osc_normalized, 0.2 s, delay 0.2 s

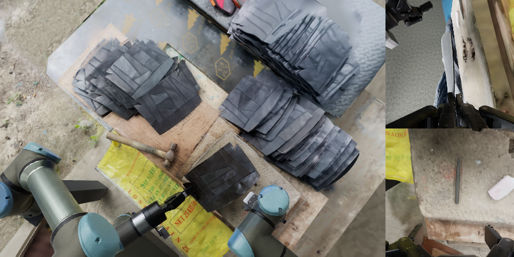R 399 -391 119, -17 -33 -93, 98 -16 -12, 87. L 349 -103 102, 92 -39 -8, -2 16 -99, 6. Camera 377 -98 1136, 16 10 -98, 55 -84 0

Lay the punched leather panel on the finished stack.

[-0.002, -0.009, 0.010, 0.000, 0.000, 0.000, -1.00, 0.010, 0.002, 0.006, 0.006, -0.007, -0.001, 1.00]
